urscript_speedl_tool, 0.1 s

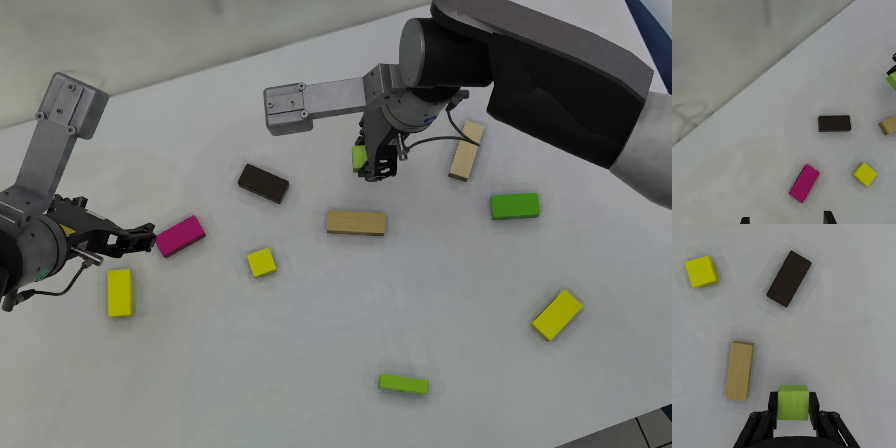R 35 911 338, -23 97 -1, -7 0 100, 28. L -233 833 240, 19 89 42, 91 0 -41, 70. Camera 980, 0 96 27, 100 0 0

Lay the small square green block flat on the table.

speedl(in_tool([-0.062, -0.136, -0.010, 0.01, 0.02, -0.23]), a=5) # right
rq_move(195) # right
speedl(in_tool([0.000, 0.000, 0.000, 0.00, 0.00, 0.00]), a=5) # left
rq_move(0) # left
